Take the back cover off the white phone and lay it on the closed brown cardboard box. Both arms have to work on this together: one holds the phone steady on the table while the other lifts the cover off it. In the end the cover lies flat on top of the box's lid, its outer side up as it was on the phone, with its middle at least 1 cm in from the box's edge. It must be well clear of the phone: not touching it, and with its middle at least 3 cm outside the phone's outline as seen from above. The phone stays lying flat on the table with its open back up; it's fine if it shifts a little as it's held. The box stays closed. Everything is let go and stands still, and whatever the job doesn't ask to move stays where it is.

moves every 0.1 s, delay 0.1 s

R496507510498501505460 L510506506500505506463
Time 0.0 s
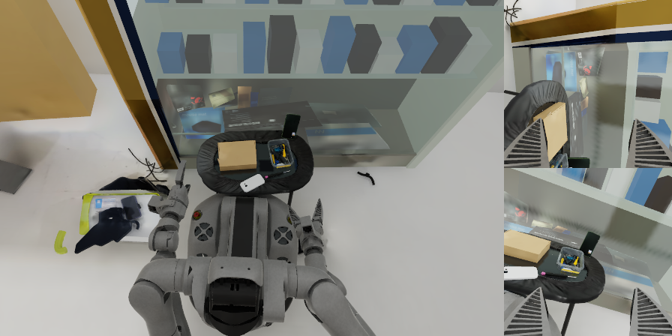C558 R562781384501536593594469511119e591734226 L438762407504533594498406533119e436773250

R491514519497501510460 L520513512501510513463
R490514526497501511460 L524516515501512516482e465502510
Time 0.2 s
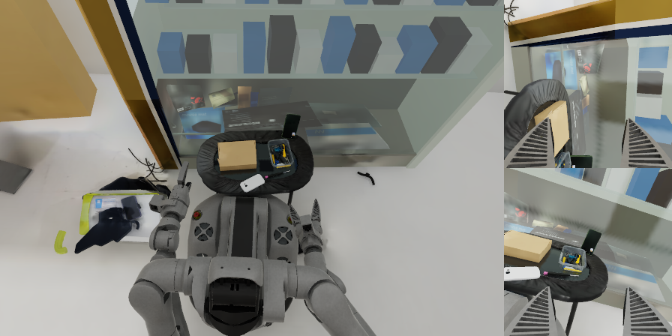C558 R561783386499538593596474511087e591738228 L440764408506533594504406533089e434773250

R490513528496501511460 L524517515501512516500e464502513
R490512528496501511460 L525516515502513516500
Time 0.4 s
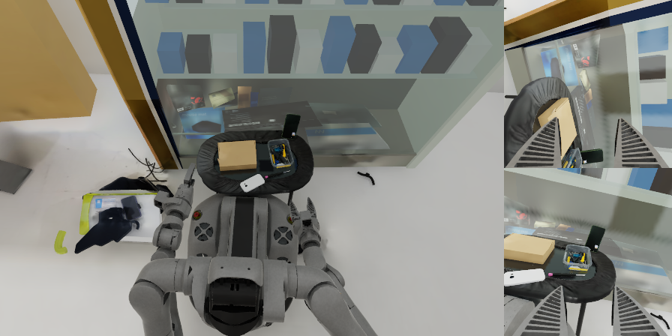C558 R559787391497541591598483511053e590747233 L445767411510533594517406531080e427773253

R490512528496501510460 L526517515502514516500
R490513528495501510473 L524517515502513516500
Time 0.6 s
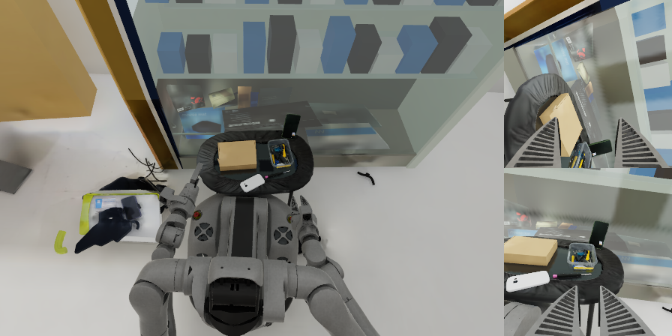C558 R556791396494544590599492511016e589755240 L451770414516533593530408527081e421774256

R491512528494501510494 L523516514503513515500
R491511528494501510500e497529543 L525515514503514515500
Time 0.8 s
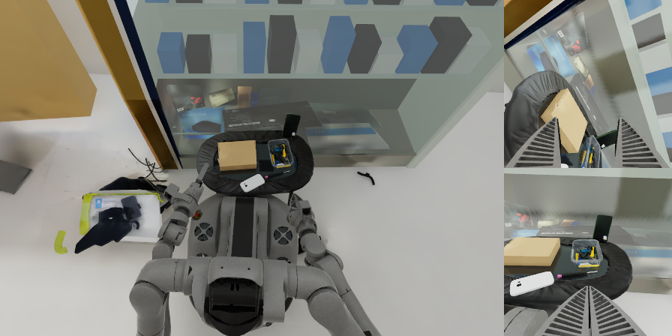C558 R554794401491547588599500511000e588762247 L455774417521533592542412522081e416774260

R491510528494500510500e497525544 L524517513502514515500
R491510527494500509500 L524516513503514515500
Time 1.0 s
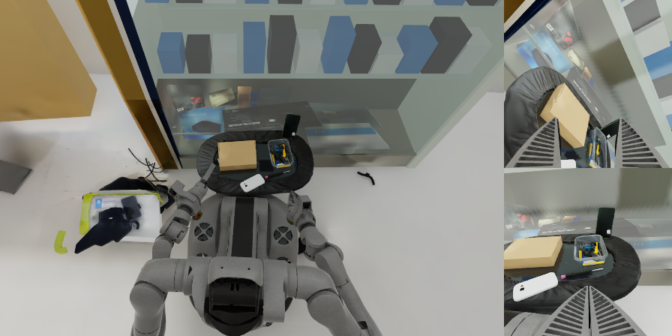C558 R552798406487551585599508510000e588768256 L460777419526533591552416516081e411774264

R491510526493500509500 L523516513503514515500
R491509524492500509500 L523516513503514515500
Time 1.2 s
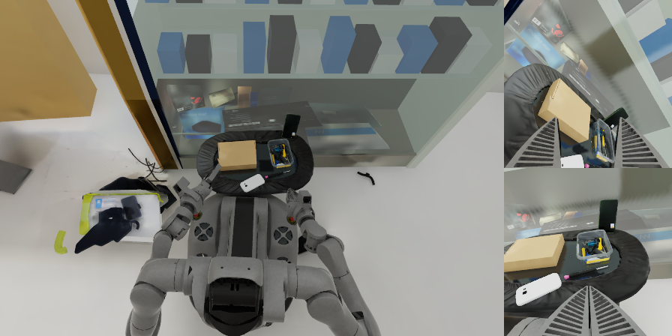C558 R550801410483554582598516510000e587772264 L465780422532534589562422508081e407774270

R492508524492500508500 L522515513503514514500
R491507523492499508500 L521516512503514514500
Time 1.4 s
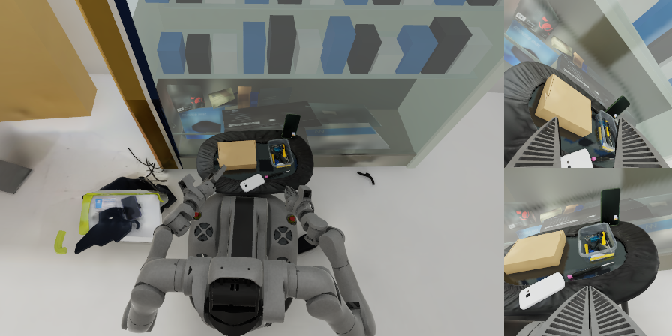C558 R548803414480558579597523508000e585775273 L470784424537535586570428500081e402773276

R491507523492499508500 L521516512503514514500
R491507522492500508500 L520516511502515514500
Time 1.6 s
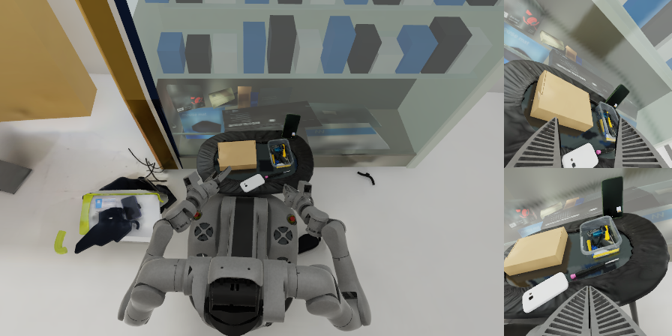C558 R546806418475561575595530507000e584777282 L475787426542537583575435491081e399772282

R491506521492500508500 L519515512502515514500
R492505520492500508500e506495537 L518514512502514514500
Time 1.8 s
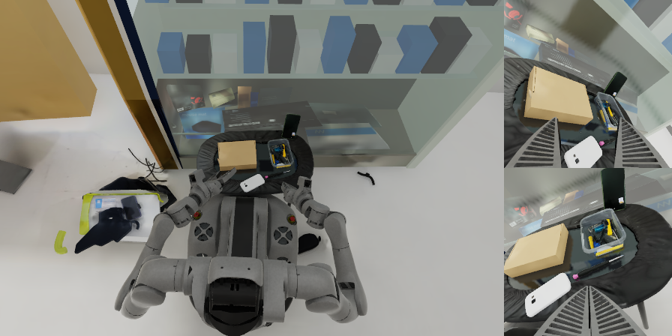C558 R544808422471564571593536505000e584778290 L480791428547540578580442482081e395770290

R492505519491499508500e511491536 L517513511502514514500
R497504520491500507500 L516513511502515514500
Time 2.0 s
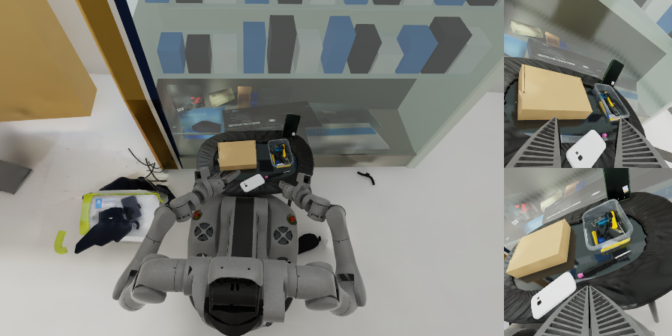C558 R541810425466567566591542503000e584778297 L484794429551544574582450473081e393768298

R497503520491501507500 L516513511502515513500
R494504518491500507500 L515512511502515513500
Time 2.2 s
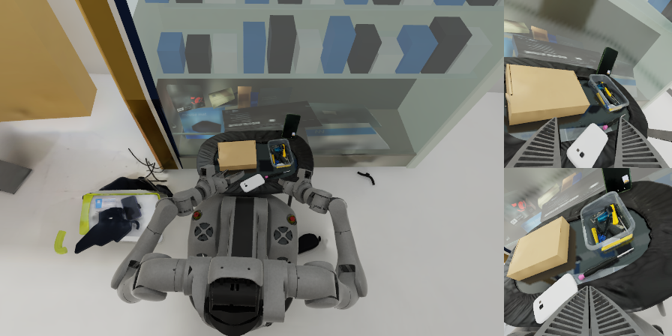C558 R540812428463570561588547500000e586776304 L489797430555548568583458463081e391765306

R493503517491500507500e512484532 L514512511501515513500
R493502516491500507500e515481530 L512511511501514513500
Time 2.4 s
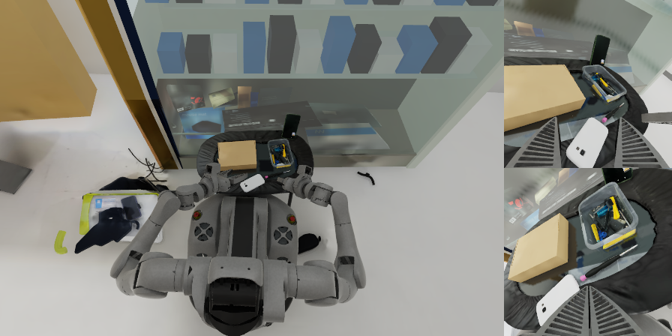C558 R538813430458572556585552497000e586774311 L493801431558552562581465453081e390762314

R502500520491502506500 L512509512501514513500
R498500519490502507500 L513509510500514514500
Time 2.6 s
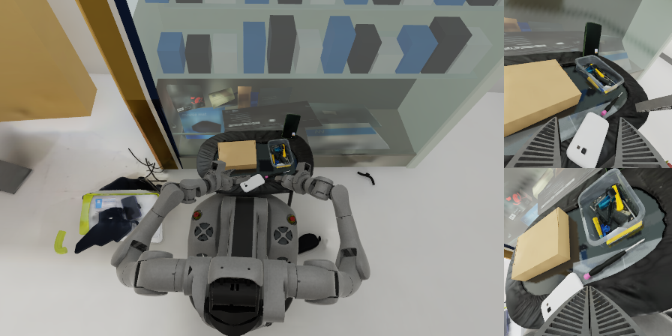C558 R537815433454573551582556493000e589771316 L497804432560558556578472445081e390758323

R495500516490501506500 L511507511500514514500
R493499515491501506500e505480530 L512505510500514513500
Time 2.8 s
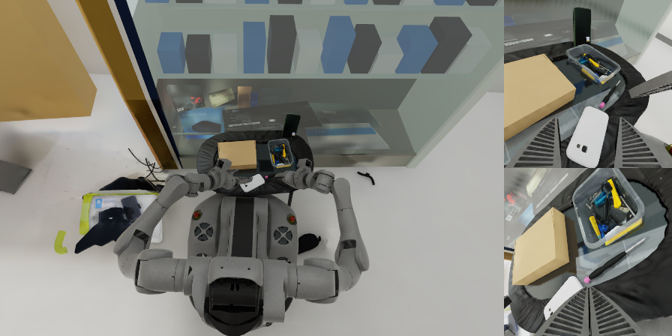C558 R536816436451575546579560487000e588768323 L500808432559564549574480436081e392754332

R493499514491502506500e507478527 L511504510500513512500
R505496515495503503500 L506499508500508508500e504473530
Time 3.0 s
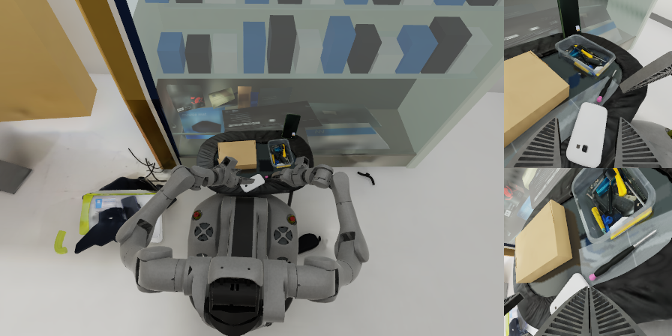C558 R533818437447575539576562483000e589765328 L503811433558570542569486429081e394749340

R502495513496502502500 L505498508500506507500e505472527
R496499508494501503500 L505501508501507508500
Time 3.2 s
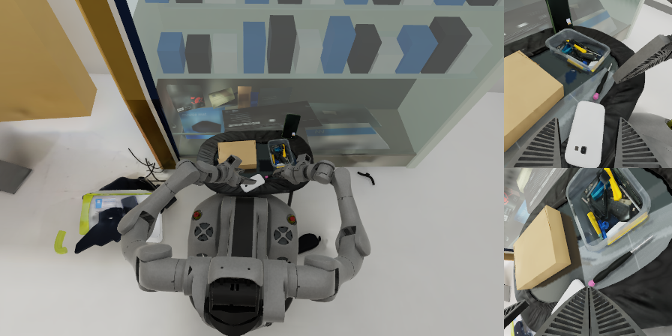C558 R534817440447576538575563478000e589762332 L505812433556573538565489425081e396744347

R494498508494501504500e502485517 L506499507501507508500
R496497506496501503500e507486511 L504498505500505505500
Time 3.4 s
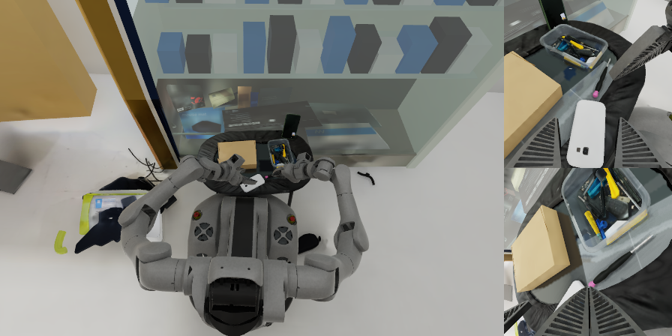C558 R532818440445576534573564475000e588760335 L506813433554576535562493422081e398740351

R505494511498503501500 L504499503500504504500e506480516
R501496508497502501500 L503502502500504505500e506479516
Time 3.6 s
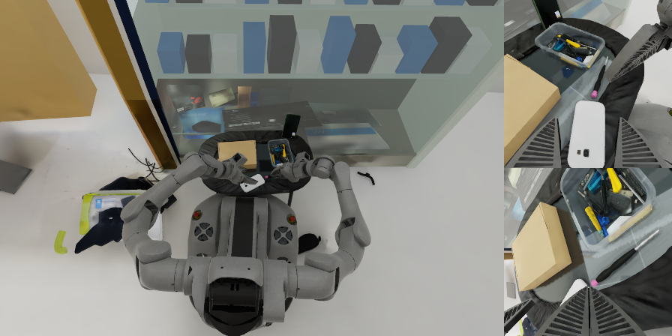C558 R532818441444576533572564473000e589758337 L507814433552579533559494419081e400737355

R497498505497501501500 L502496507501503505500
R496497504497501502500e502490509 L504497505501504504500
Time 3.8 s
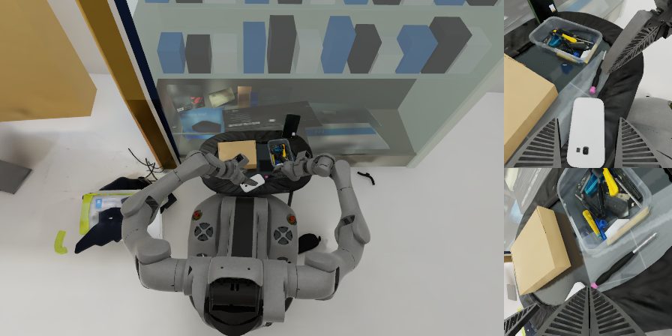C558 R533818442444577532571564470000e589757339 L507814433550581531557496418081e401733357

R495499503497500502500e504489509 L504501501500504505500
R503496509498502501500 L503501502500504505500e510481514
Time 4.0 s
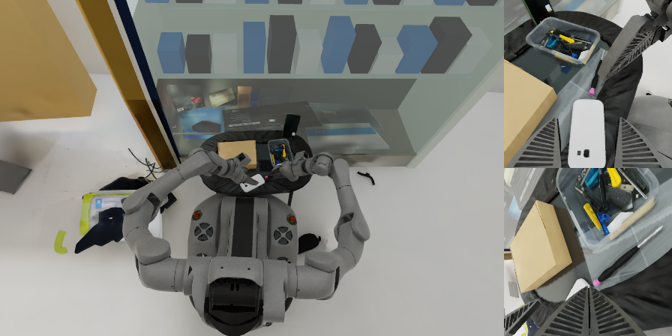C558 R531819441443577529570564469000e589755340 L508814433549582530555498416081e403731360

R501494507 L503500502500503503500e506481511
R499497503 L502493506
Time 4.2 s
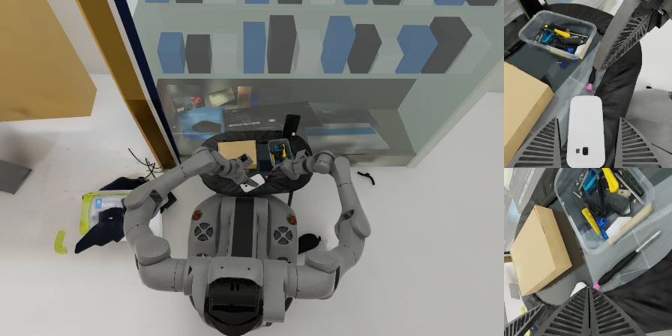C558 R532818443443577529569564467000e589754342 L509816433546584528552500415081e405728362

R499499501 L500496504
R499499501
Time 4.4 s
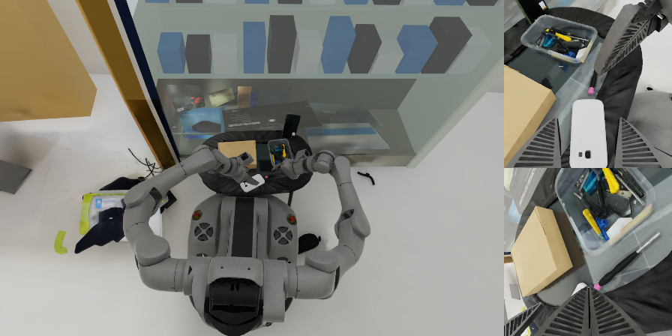C558 R532818443443577529569564467000e589753342 L509815434547584529552500415081e406726363

R499499501
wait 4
R496503501499499500500 L502505502500499500492
R493505502 L505510503500498500492
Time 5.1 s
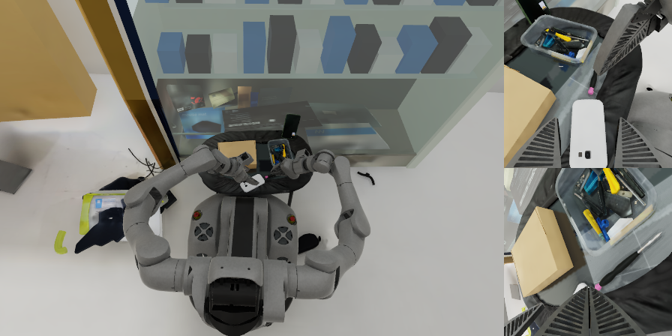C558 R531818444443577529569564466000e588753343 L509815434547584529552500415079e406726363

R488511503 L511518504500499500494
R488518503 L513522505
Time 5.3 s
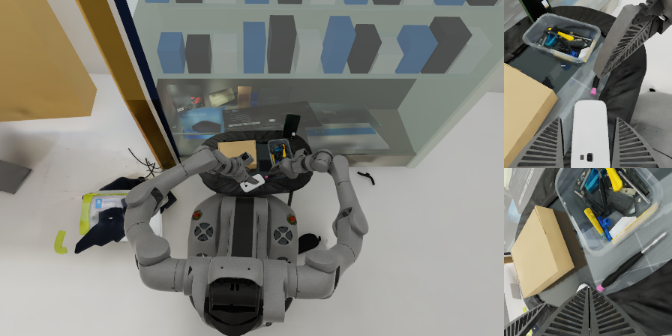C558 R529819444442577528569564466000e587753344 L510817435546584530554500416072e407727363

R491515502 L510516506e512498507
R493512502e495498505 L509512505e510496506
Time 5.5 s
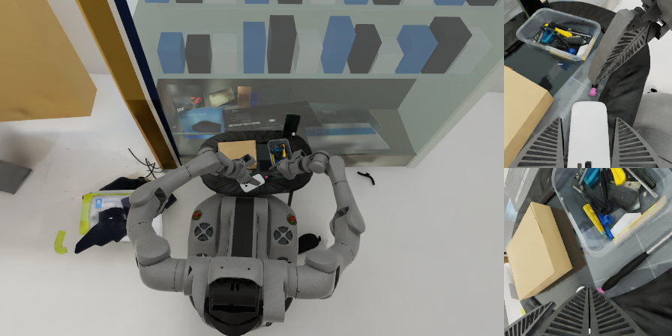C558 R527823445442577528569564466000e585754345 L512822436546584529554500416072e410728364

R493512502e495497505 L508507509
R496510505 L508508506
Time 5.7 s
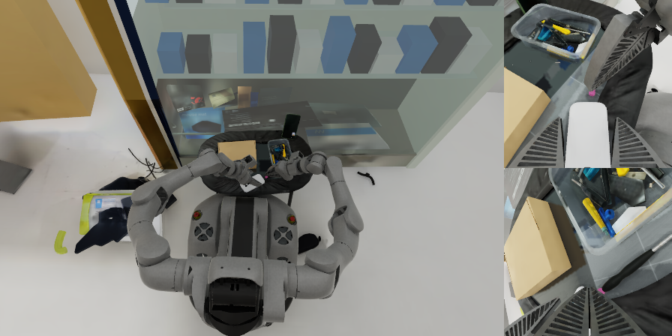C558 R525825445442577527569564467000e583754345 L514824437546584529554500416072e412728365

R496508504 L507508504
R498505501 L504505502
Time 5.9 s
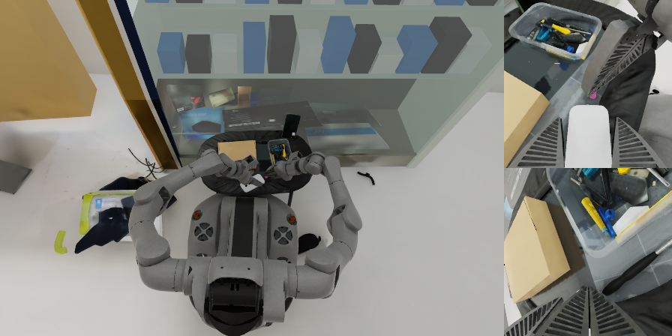C558 R524827446442577528569564467000e582754346 L515826438546584529554500416072e413728366

R499505501 L503504501
R499506501 L503505501
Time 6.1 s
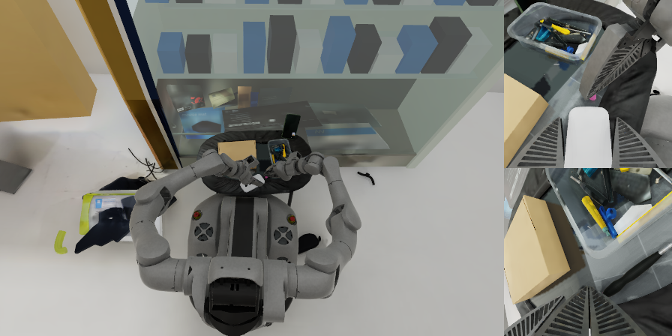C558 R523828446442576528569564467000e582754346 L516827438546584529554500416072e414728366

R498506501 L503505501
R499506501 L503505501
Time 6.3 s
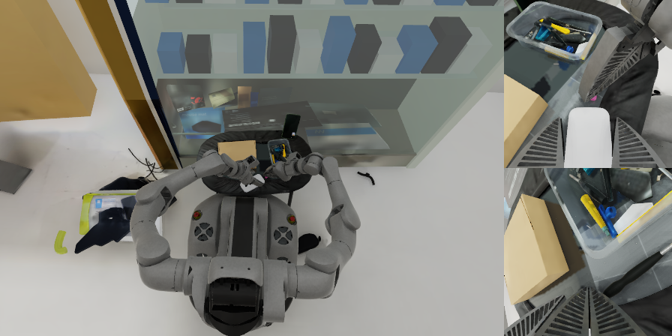C558 R523829446442576528569564467000e581754347 L516828439546584529554500416072e415729366

R500504501 L502503501
R500503501 L502503500
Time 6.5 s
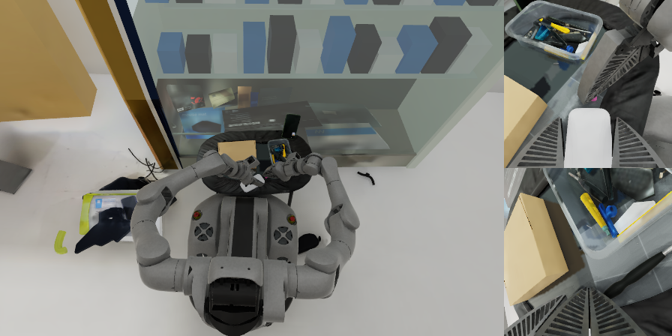C558 R522830447442576528569564467000e581754347 L516828439546584529554500416072e415729366

R500503501 L502504501
R501503501 L503504501
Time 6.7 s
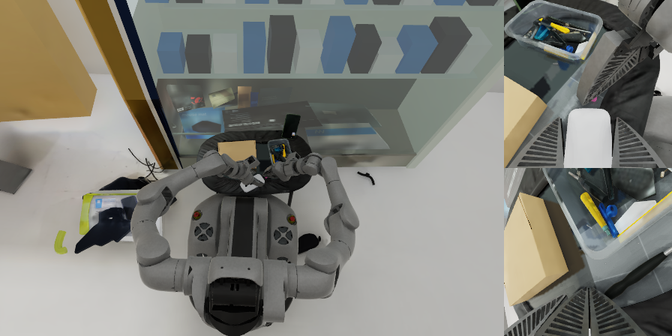C558 R522830447442576528569564467000e580754347 L516829439546584529554500416072e416729366

R501502500 L502503500
R502502500 L502502500500500500492
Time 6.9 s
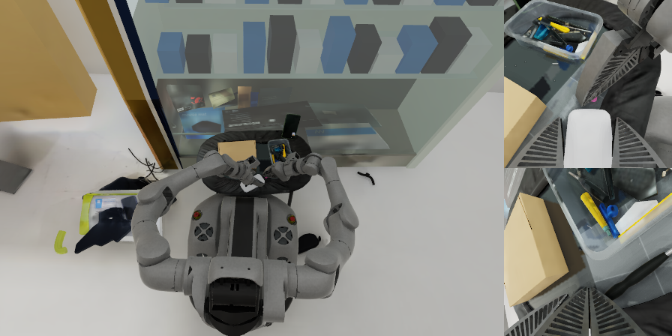C558 R522830447442576528569565466000e580754347 L517829439546584529554500416072e416729366

R502502499 L501501500500500500492
R502502499 L501501500500500500484
